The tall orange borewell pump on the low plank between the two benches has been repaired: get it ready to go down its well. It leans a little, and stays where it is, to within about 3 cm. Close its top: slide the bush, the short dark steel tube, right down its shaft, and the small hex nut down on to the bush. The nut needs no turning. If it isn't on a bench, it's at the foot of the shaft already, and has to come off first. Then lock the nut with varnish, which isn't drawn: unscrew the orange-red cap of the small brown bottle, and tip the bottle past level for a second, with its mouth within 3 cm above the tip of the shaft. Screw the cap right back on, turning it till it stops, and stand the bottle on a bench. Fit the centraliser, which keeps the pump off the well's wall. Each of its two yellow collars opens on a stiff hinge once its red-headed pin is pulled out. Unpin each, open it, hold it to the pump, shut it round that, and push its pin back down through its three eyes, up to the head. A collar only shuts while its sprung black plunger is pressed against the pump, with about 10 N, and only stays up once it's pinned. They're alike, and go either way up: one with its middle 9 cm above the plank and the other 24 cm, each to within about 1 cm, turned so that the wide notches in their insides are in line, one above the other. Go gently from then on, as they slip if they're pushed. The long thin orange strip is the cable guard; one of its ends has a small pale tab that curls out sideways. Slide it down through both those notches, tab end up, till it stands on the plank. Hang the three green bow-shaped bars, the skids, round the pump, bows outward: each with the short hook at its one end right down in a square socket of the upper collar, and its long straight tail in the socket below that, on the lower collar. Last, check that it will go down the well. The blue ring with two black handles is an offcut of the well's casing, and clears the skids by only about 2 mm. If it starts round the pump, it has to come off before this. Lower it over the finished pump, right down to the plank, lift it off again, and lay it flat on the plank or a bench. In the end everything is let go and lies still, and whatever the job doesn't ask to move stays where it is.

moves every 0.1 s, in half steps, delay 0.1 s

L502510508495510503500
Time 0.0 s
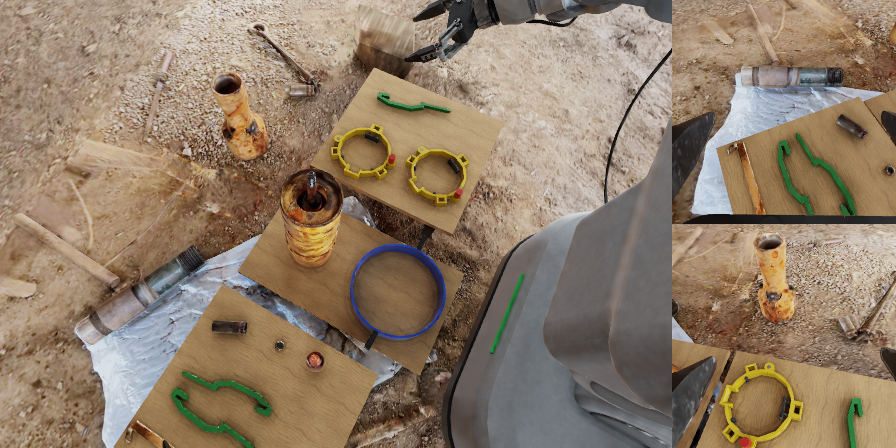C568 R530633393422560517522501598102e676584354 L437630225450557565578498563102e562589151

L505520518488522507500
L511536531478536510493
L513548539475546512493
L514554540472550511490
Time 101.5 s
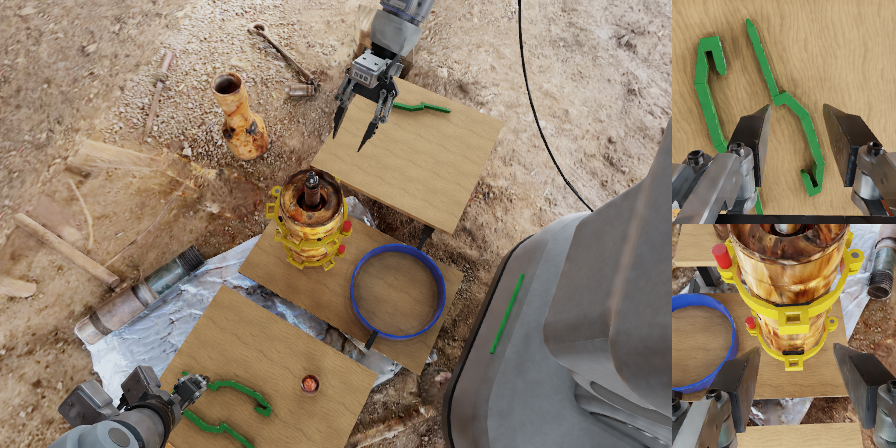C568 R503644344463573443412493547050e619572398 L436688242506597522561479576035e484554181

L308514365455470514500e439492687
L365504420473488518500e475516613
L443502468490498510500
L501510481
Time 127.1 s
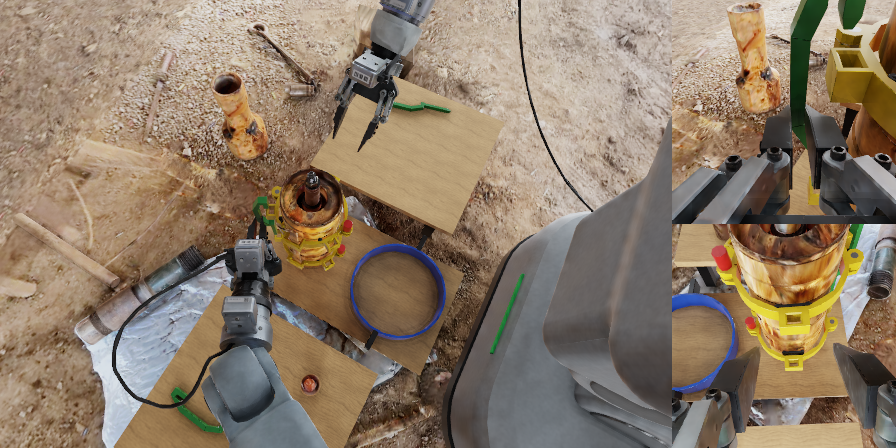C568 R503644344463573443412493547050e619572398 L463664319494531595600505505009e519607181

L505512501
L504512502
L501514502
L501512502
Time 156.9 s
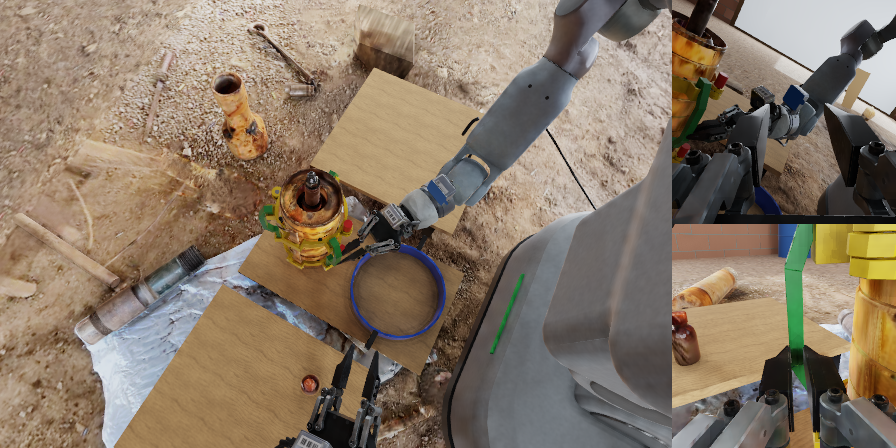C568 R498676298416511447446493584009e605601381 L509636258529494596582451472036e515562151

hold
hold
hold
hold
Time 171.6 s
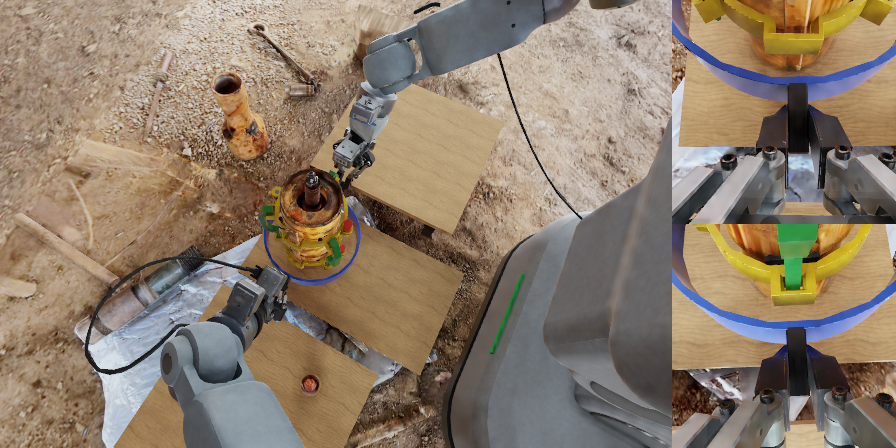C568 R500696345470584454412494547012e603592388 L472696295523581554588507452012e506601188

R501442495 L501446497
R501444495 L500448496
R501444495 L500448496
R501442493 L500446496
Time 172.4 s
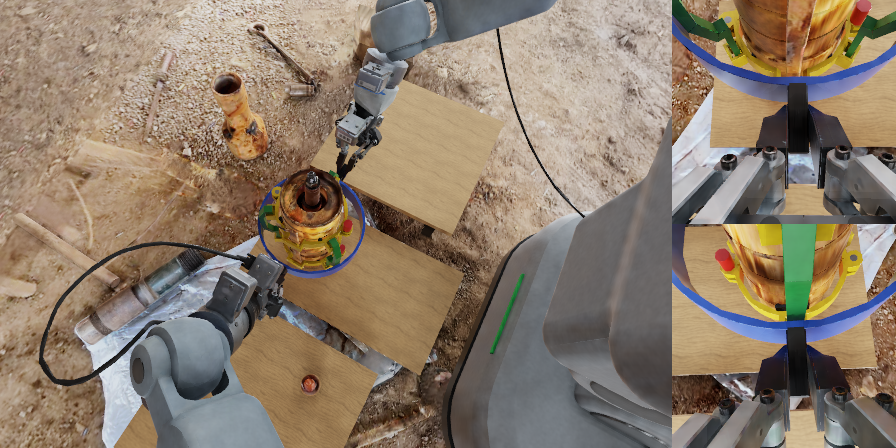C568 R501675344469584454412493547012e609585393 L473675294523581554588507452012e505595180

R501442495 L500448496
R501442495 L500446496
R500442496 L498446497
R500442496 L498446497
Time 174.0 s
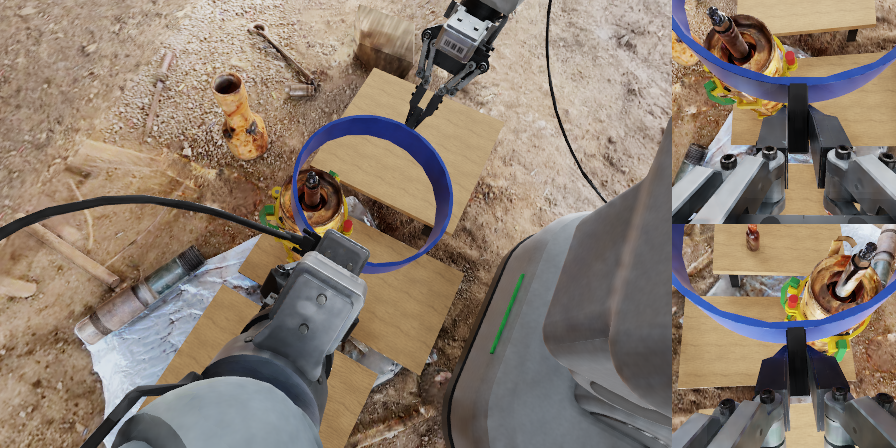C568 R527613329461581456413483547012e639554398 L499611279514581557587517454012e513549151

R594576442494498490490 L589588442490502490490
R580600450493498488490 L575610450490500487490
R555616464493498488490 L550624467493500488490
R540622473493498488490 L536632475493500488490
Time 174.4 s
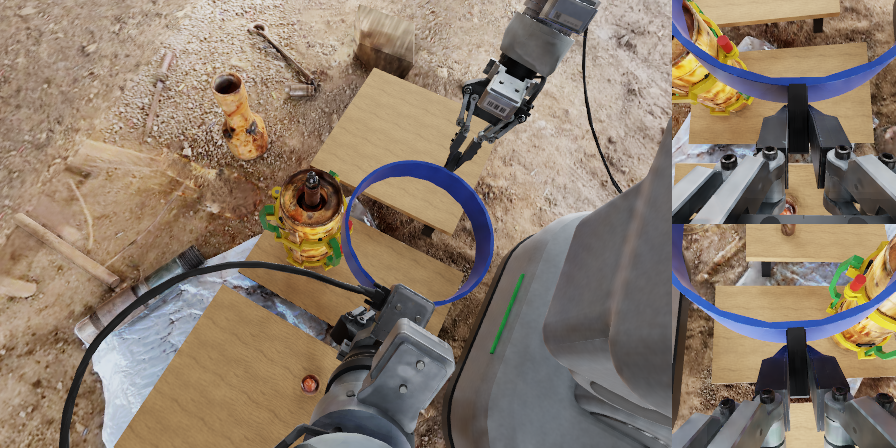C568 R543629320465582455412489547012e647548395 L515627270518582554587512452012e517527149

R524628482494500490490 L522636483496498489490
R521630484493500492490 L517636486496498489490
R515630489494500494490 L510636490495498491490
R508630493496500493490e483588482 L506636494496498493490
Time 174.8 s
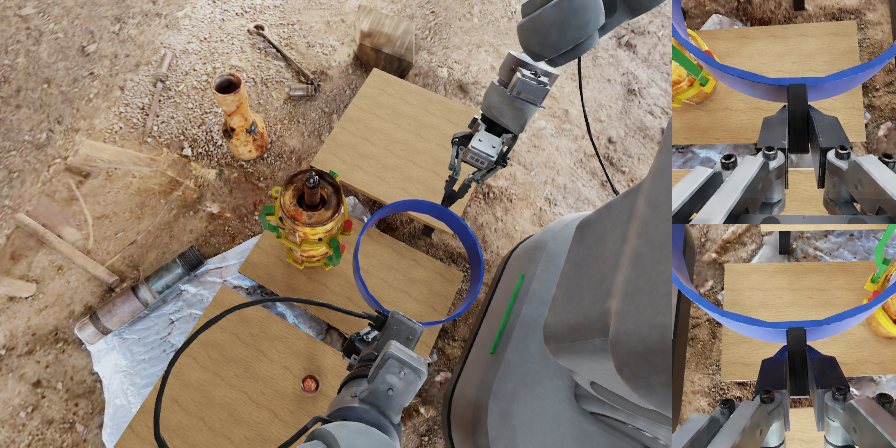C568 R547655318470582452412494547012e643560395 L519654268523583551587506451012e516552149

R503630494496500493490e484594477 L501638495496498493490e538626518
R503632494494502494490 L501638495496498493490e542618525
R502630496495500496490 L501636495499498494490
R502630496 L501636495497498495490
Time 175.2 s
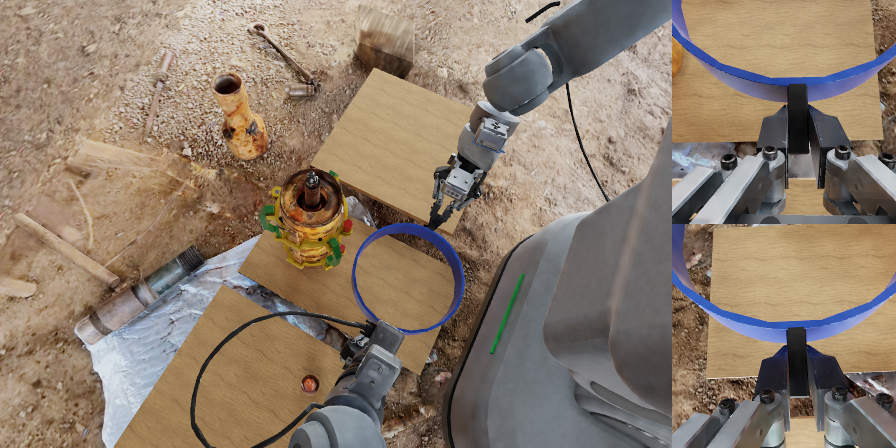C568 R547682318472583451412498547012e639576391 L519681268525583550587503451012e523577153

R502624496 L501628495
R502616496 L501620495
R502586496 L501590495
R502558496e492538474 L501564495
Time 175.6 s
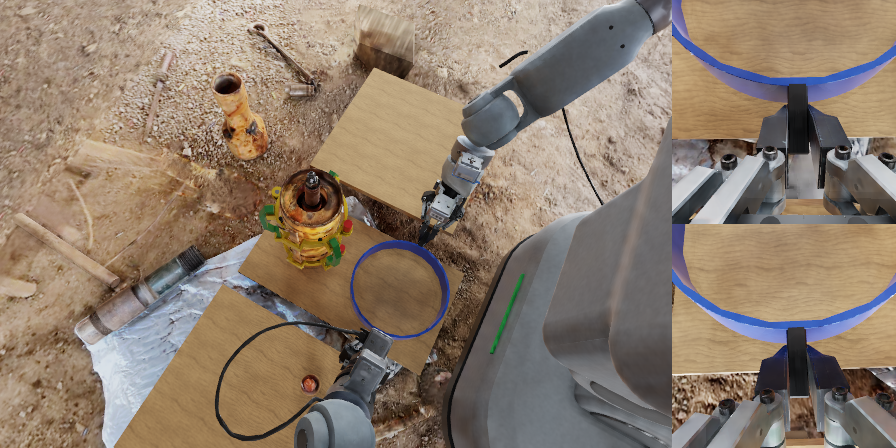C568 R547706318473583451411499546012e634589386 L519705268526583550588501452012e527591160

R499526498e500522484 L498532497
R499506498 L500512496e511510503
L498502497e509506500
L498502497
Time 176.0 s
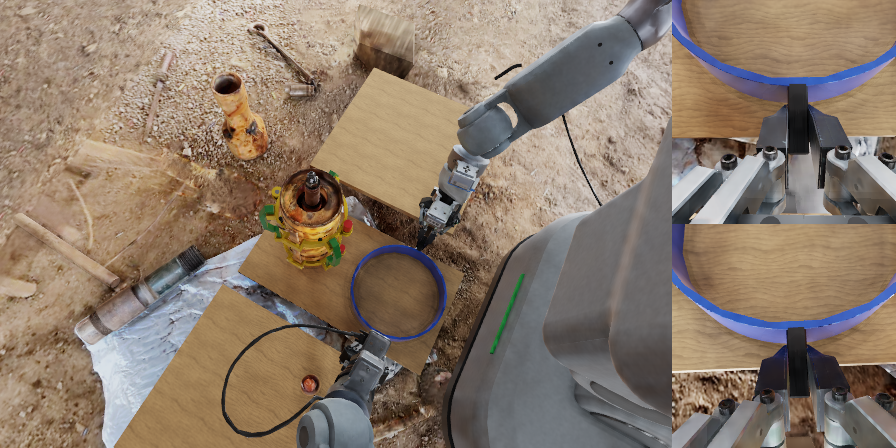C568 R548712317473583451412499547012e634593383 L520710268526583550588501452012e528595162

L500502496
L500504496
L501504497
L501502497
L500502496
L500502496
L500502496
L498504497
L498504497
L501502497
L501502497
L501502497
L498502497
L498502497
L499502498
L501502497
L501502497
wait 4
R499502498 L499504498
L499506498
R500506500 L500506500
R501508502 L501506502
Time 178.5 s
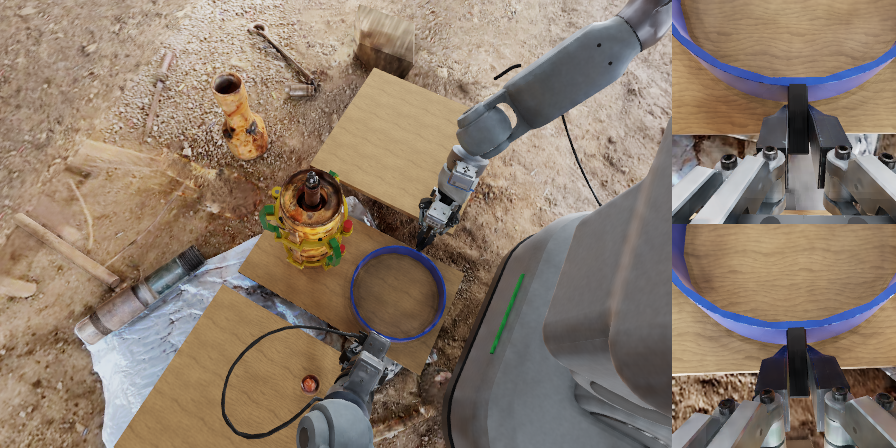C568 R547712317473582450411499546012e633593383 L519711267526583549588501452012e529596162

R501508502 L501506502
R502508503 L501506502
R502510503 L501506502
R502512503 L501508502
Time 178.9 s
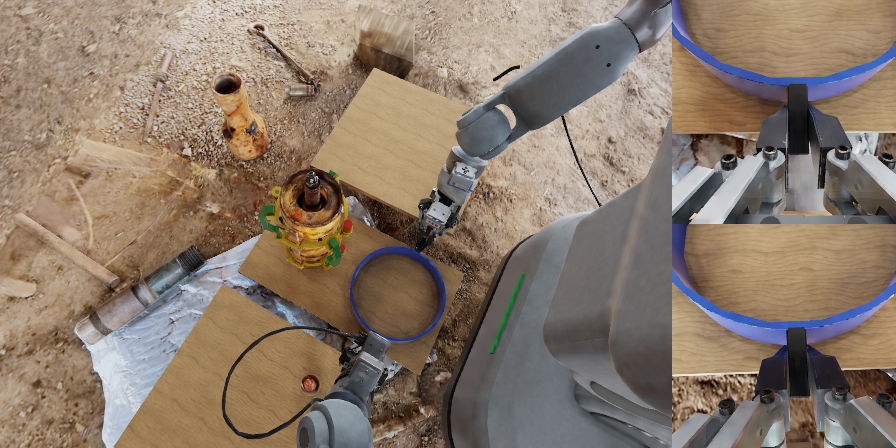C568 R547712317473582450411499546012e633594382 L519712267526583549588500452012e529596163

R500500500 L500500500
R500500500500500500490
R501500502 L500500500
hold
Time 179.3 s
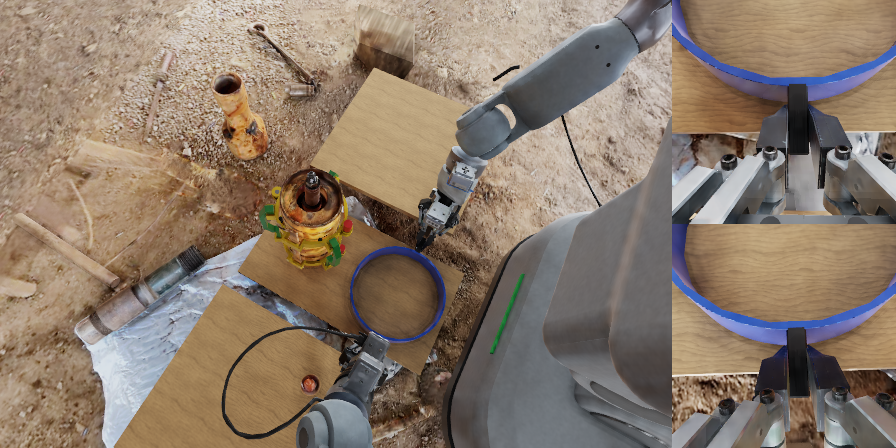C568 R547712317473582449411499546012e633594382 L519712267526583549588500452012e529596163

hold
hold
R502502503500500500524 L500498500500500500525
R501502502500500500524 L500498500500500500525
R502504508502502499520 L502498499500500500521
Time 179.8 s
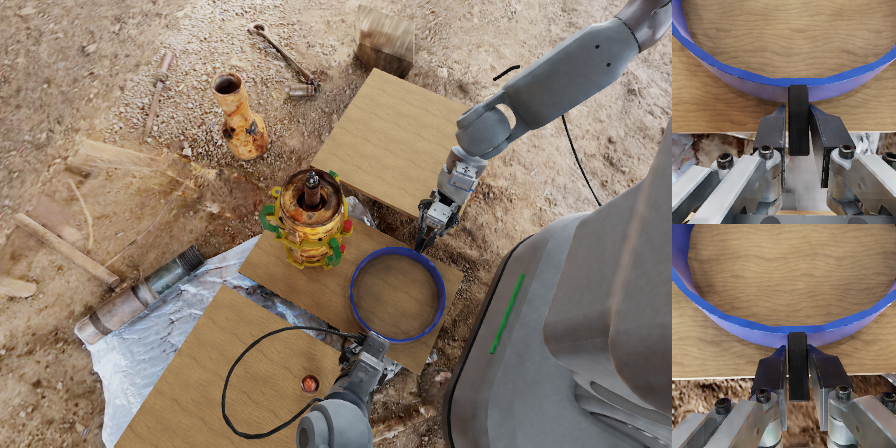C568 R547711316473581448411499545022e633594382 L519712267526583549588501452023e529596163

R503508514503502498506 L501500497500500500506
R506486519 L500480491
R508464526 L497458486
R511432535503508501500 L489424481502496499500
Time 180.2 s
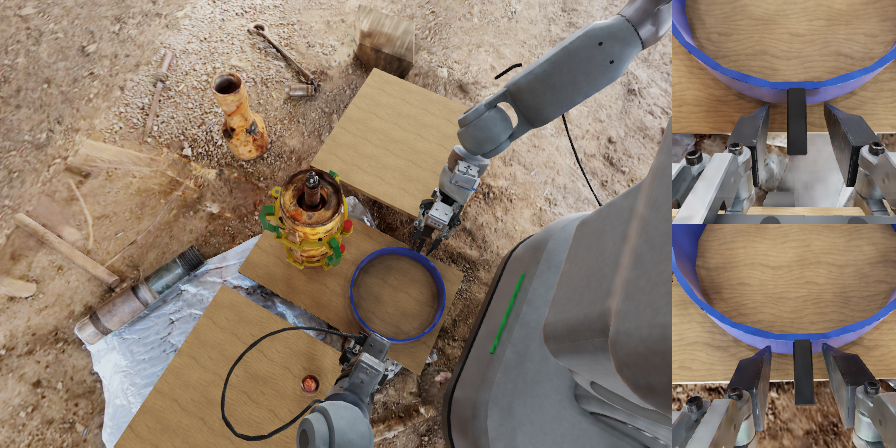C568 R548708315473581448411500545035e635591384 L519709266526583550588501452036e529593161

R512410541499514503500 L489400476505490497500
R516410544493530508500 L483402470515474498500
R517418546489544513500 L486412467521460497500
R529436543488546511500 L497430458521456493500
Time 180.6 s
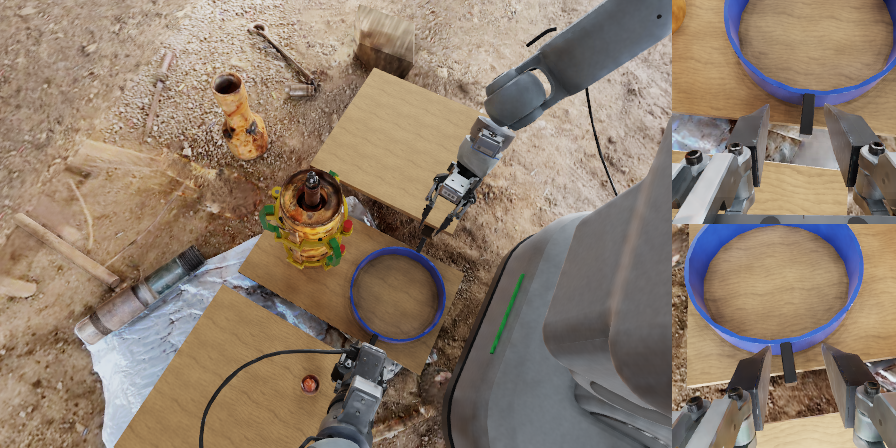C568 R549689322460576449420498559035e644577389 L514690262518578560594504467036e528577151

R527444540488546511500 L495436464521458493500
R525452536488546511500 L495444464521460493500e491410480
R527458535488542511500 L496450465519462494500e482422492
R525474527492530507500 L503466473513472495500
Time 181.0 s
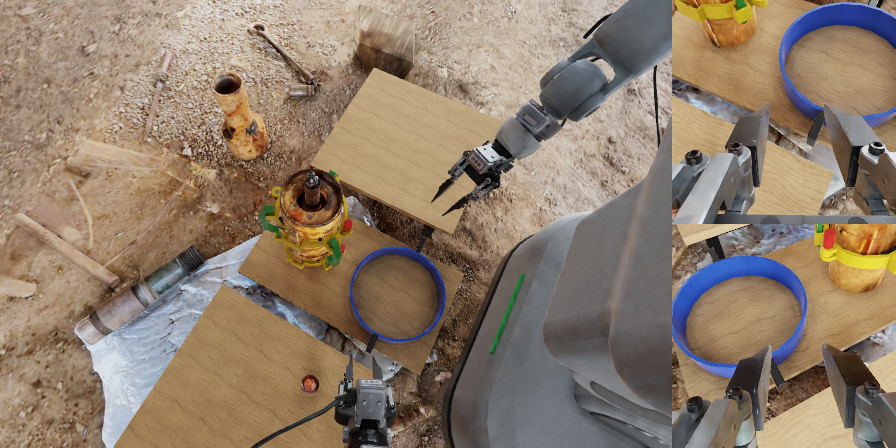C568 R551675328436564459445498583035e652560391 L510676256498565576600503500036e526557144

R524488521496520500500 L508478482507482496500
R512498514500510500500 L505488493503492498500
R509508511 L505498497
R506510510
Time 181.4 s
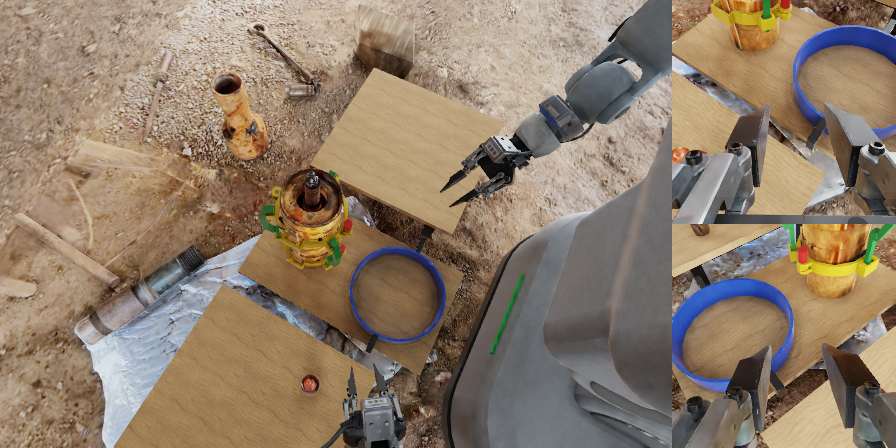C568 R553671330429560464455501589035e653555391 L510672253490562578599501512036e523550145

R507508512
R507508512
R505508509
R503508510
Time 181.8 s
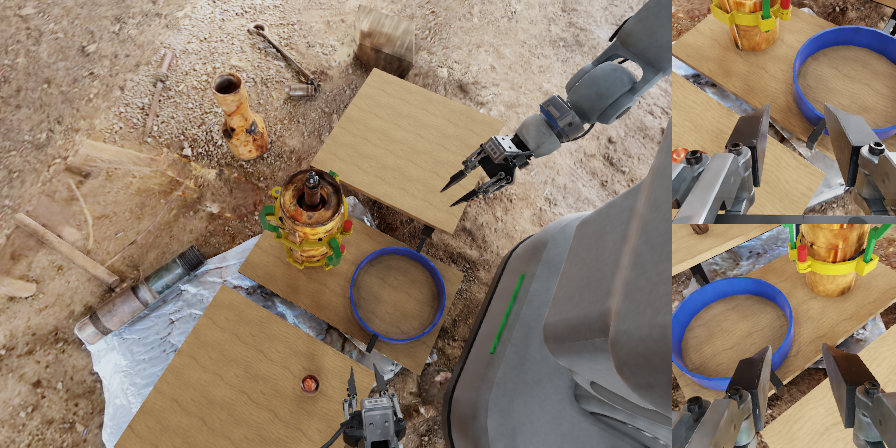C568 R554671331429561464455500589035e653555391 L510672253491562578599501511036e523550145

R503508510
R503508510
R504506507
R504506507
R504506507
R504506507
R503506505
R503504505
R503504505
R503504505
R503504505
R503504505
R503504505
R502502503
hold
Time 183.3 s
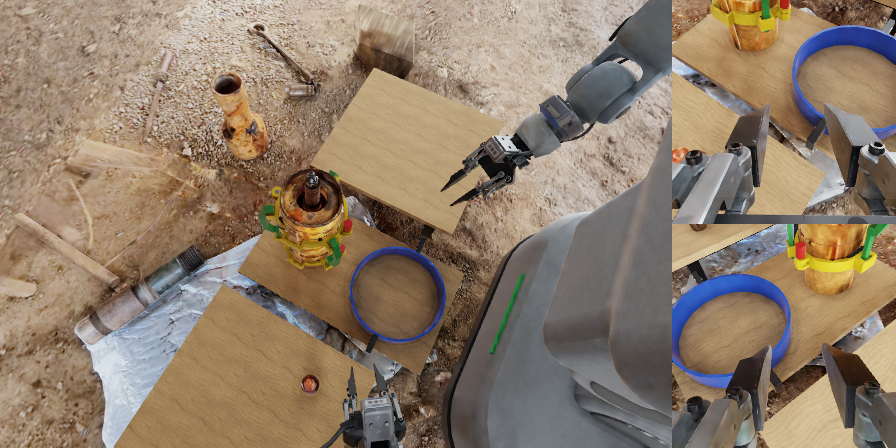C568 R554672331429561465455500590035e653555391 L510672253491562578599501511036e523550145

hold
hold
hold
hold
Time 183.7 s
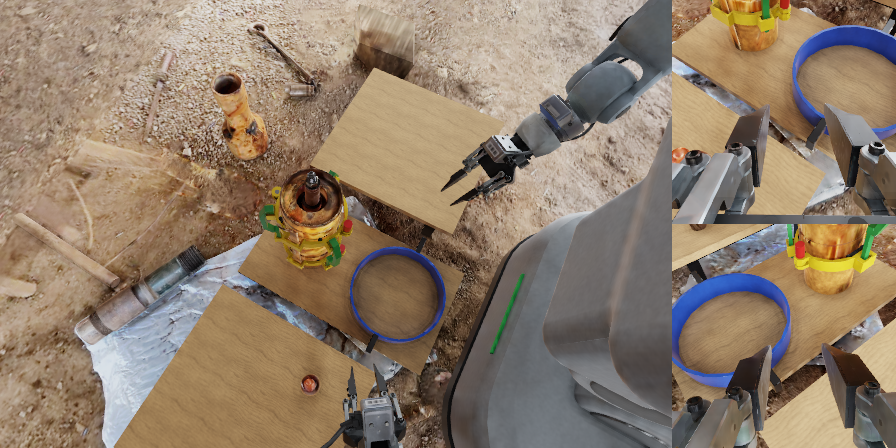C568 R554672331429561465455500590035e653555391 L510672253491562578599501511036e523550145

hold
hold
hold
hold
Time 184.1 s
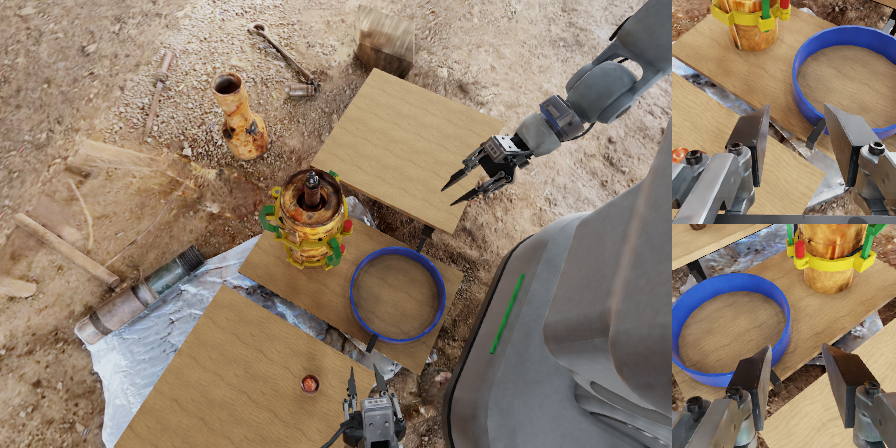C568 R554672331429561465455500590035e653555391 L510672253491562578599501511036e523550145

hold
hold
hold
hold
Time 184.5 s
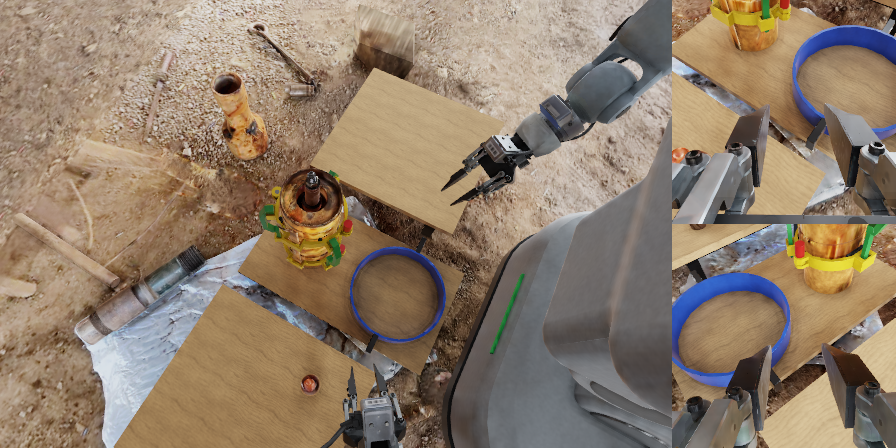C568 R554672332429561465455500590035e653555391 L510672253491562578599501511036e523550145

done
